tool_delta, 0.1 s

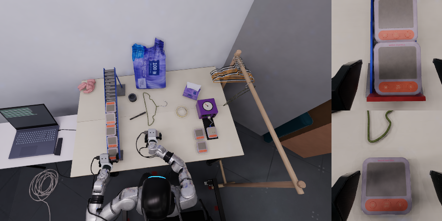R -103 1088 327, -2 66 75, 100 -1 3, 82. L -372 1040 175, -8 56 82, 100 1 9, 82. Camera 1145, -1 91 42, 100 2 0

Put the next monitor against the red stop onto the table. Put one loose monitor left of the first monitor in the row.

R502495498502502499501 L499498500500500500501
